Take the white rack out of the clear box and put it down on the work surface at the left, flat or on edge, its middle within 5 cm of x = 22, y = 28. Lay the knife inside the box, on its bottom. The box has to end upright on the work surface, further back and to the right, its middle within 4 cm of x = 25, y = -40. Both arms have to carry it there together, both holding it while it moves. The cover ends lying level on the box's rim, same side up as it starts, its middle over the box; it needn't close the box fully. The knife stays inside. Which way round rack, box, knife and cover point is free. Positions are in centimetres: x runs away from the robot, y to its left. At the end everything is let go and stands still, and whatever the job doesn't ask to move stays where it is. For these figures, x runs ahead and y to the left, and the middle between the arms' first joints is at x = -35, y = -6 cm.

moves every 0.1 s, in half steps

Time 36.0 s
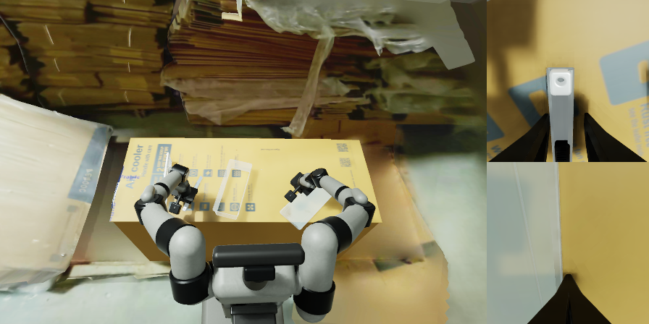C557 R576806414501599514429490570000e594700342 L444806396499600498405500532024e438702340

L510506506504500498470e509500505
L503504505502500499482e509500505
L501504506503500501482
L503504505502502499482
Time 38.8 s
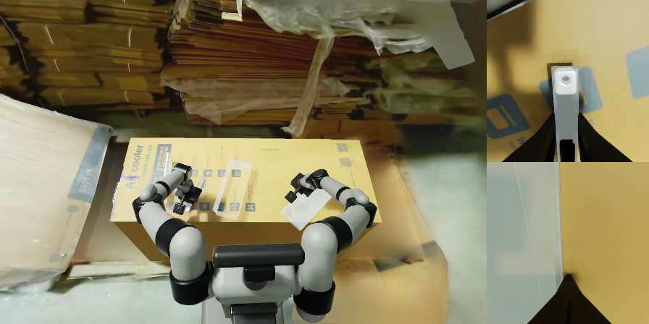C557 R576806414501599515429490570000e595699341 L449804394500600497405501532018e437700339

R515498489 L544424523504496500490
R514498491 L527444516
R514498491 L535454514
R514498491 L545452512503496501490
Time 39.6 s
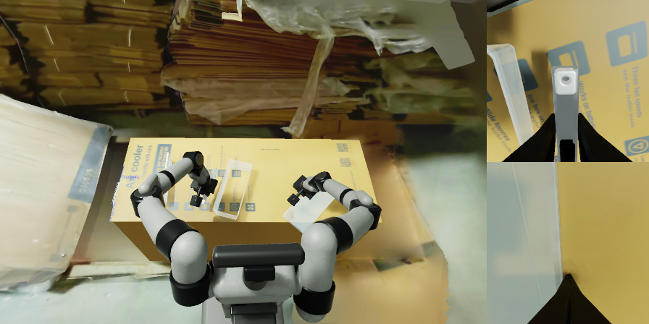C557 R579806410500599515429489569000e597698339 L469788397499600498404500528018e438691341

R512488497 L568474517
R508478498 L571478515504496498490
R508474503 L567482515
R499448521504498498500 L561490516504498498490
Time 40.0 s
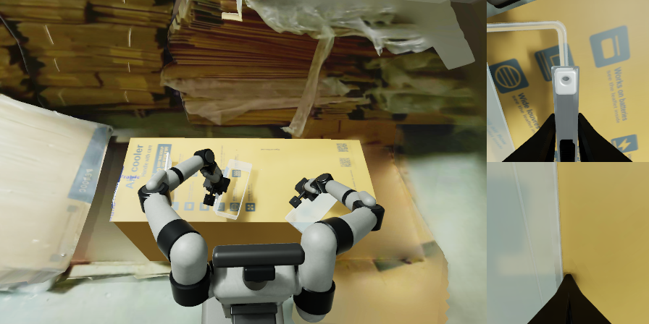C557 R581805407501599513429492570000e599696338 L481786397500600498403500526018e443691344

R492422535508494498500 L557498517
R488408545511492499500 L561502516502496499490
R489414556510492498500 L552518511
R486424560508492498500 L539532508
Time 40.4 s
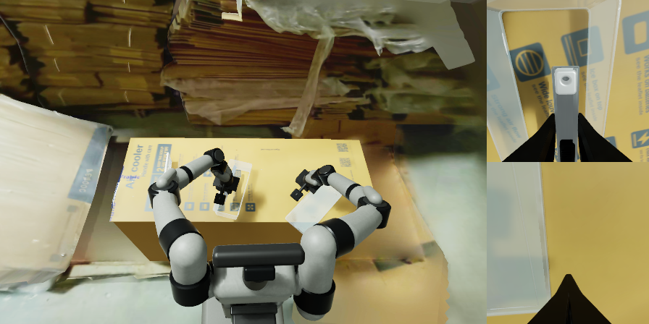C557 R580793412502599516425491566000e600690337 L490789399498600499403499525018e449693347

R483428561509492500500 L529542504
R485444552507494501500 L523524507
R490466531504496500500 L520522508502498495490
R492480517 L514528511502498495490
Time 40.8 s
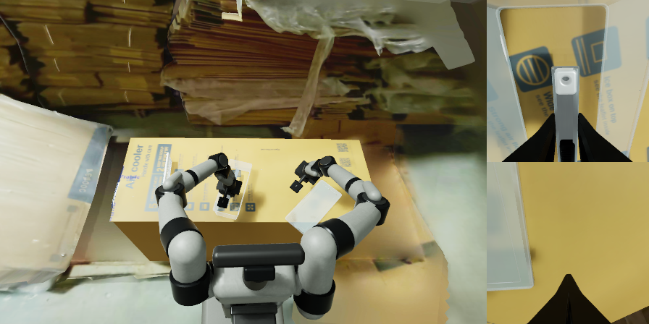C557 R578786419502598518424489564000e598688339 L493796400498600499403498525018e453698348

R493484514 L509536505
R493484512 L512528503
R493484514 L514516507
R493484514 L513510509
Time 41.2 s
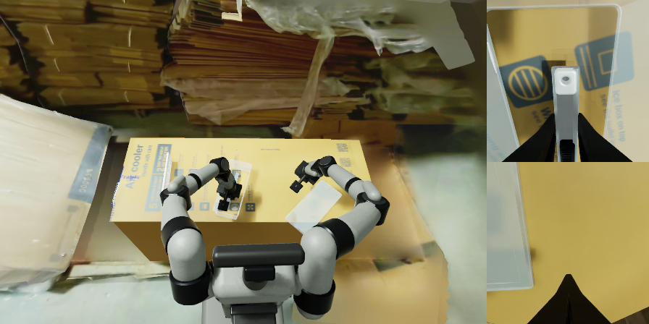C557 R578786418502598518423490563000e598688339 L493802399498600498403498525018e455702348

R495488509 L511510508
R498488510 L508508507
R501492506 L508506507
R499496503 L508504507
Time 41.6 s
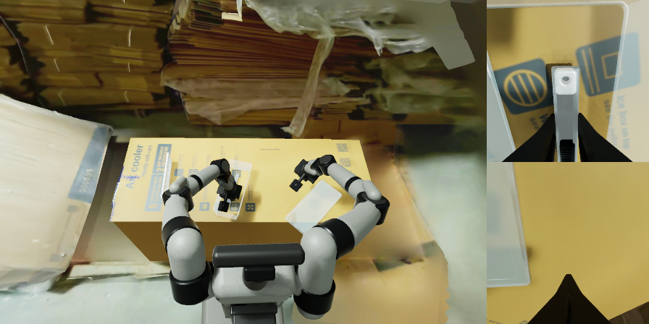C557 R578785420502598519423489563000e598687339 L493804399498600498403498525018e456703348

L508502507
L508502507
L509504509
L508504507
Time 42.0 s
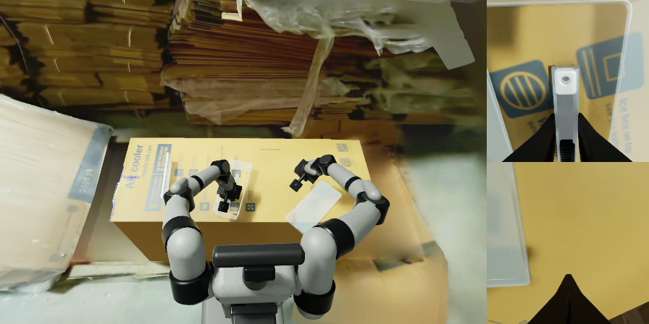C557 R578785420502598519423489563000e598687339 L493805399498600498403498525018e457704348

L510500506503498496514
L508500503503498496512
L506500504501498497511
L506500499
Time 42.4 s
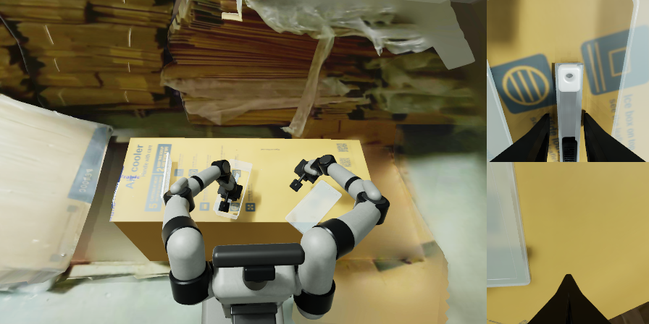C557 R578785420502598519423489563000e598687339 L494805400499600500403499524029e457704348

hold
hold
hold
hold
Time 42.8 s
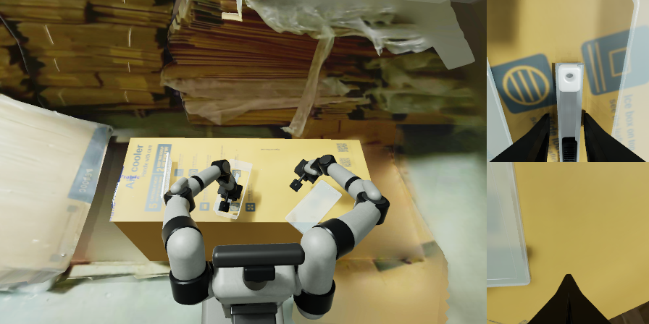C557 R578785420502598519423489563000e598687339 L494805400499600500403499524029e457704348

hold
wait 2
R487498495504496498514 L503486501
R472496493505492497506 L502472499
R448492489507486497507 L496448491502488499500
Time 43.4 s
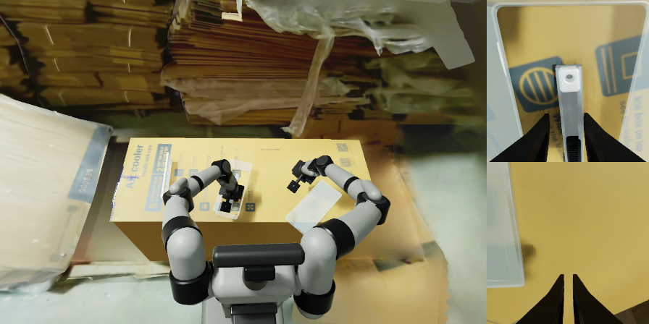C557 R573784418502598521420489559006e598686339 L497803398502600498402502522029e455704348

R439490487511484495500 L483432484503476501500
R456490492508490498500 L472450498504482503500
R459490493508490498507 L469460499504480503500
R453490489512488497507 L478458486503470501500
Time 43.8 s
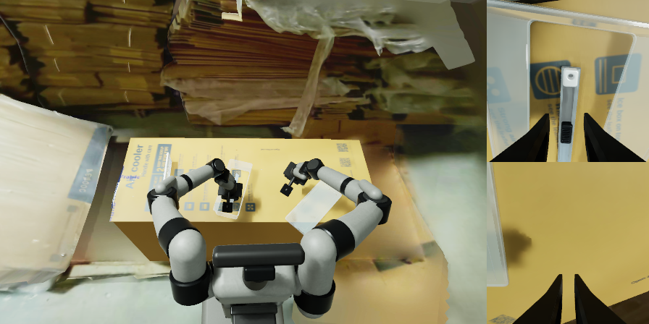C557 R564782416503596526415489552011e598684338 L496795394504600498400504506029e446698344

R456494487508488498500 L484464490503480501500
R451492490508488498507 L478468495503478501500
R446488493512486497507 L481464487502468499500
R451492490506488499500 L483470488501480502500
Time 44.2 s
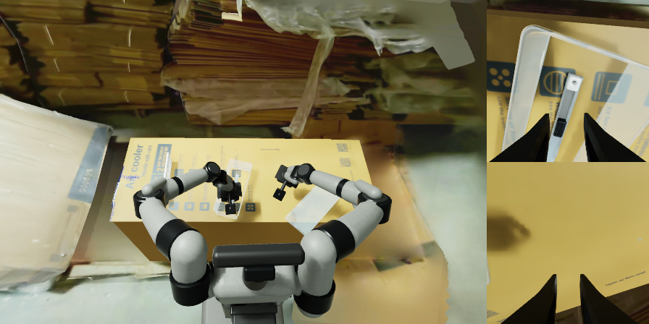C557 R556781414503595532411488544019e598683338 L495790391506600499401506490029e438693341

R447494492506488499507 L480476494501478502500
R444492489510486498507 L484478490500468500500
R431492484510484498510 L482480482500464500500
R425494487510484498507 L482486484502464499500
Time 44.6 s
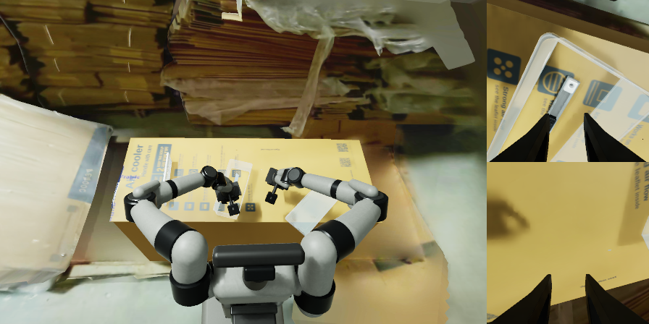C557 R543780411501593537407487533029e596684340 L494786388509600500406508467029e433691337

R436498495507488497500 L482490486502462499500
R439502498505490497500 L484494485499462498500
R442506503506492499500 L487496482499464498500
R446512503504494500500 L488498479499464498500
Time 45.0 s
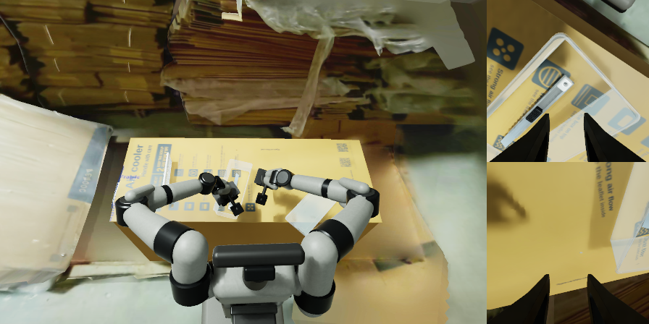C557 R533779411500591541404488526031e592685343 L493785386510599504416510446029e429689333

R450514502 L490502474496462497500
R455520504500498500500 L492502477497462495500
R454520506502498499500 L492502477498464496500
R454516506502498499500 L491502476498466496500
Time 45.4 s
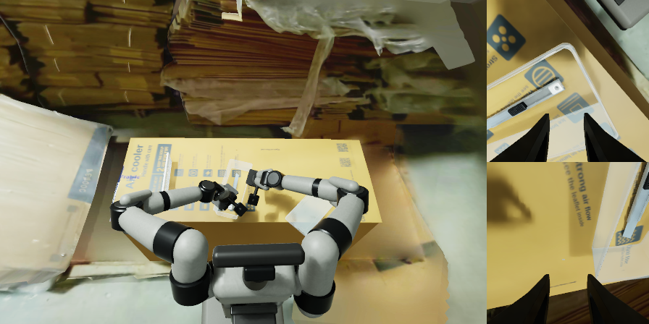C557 R524781412500591542404489524031e587689346 L492785383512599506434512426029e426689330

R468510502 L493502481498478496500
R475510503501498502500 L492502484497480499500
R479510508 L490500485497476499500
R476512505 L496500482498478496500
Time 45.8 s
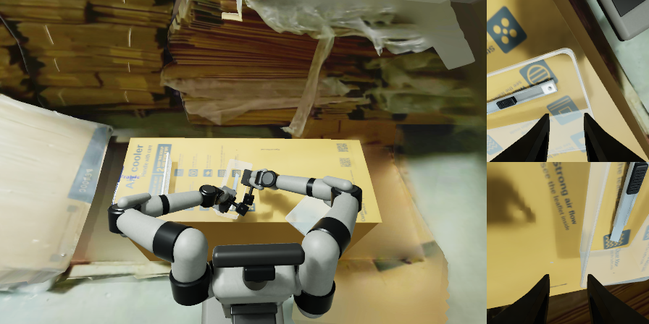C557 R518783413499590543403488522031e583691348 L492785380513599508449513415029e424690328

R474510501500498500500 L494502483498476496500
R480508500 L492502484499476498500
R487508500 L495500485499480498500
R491506500 L495498489499484498500
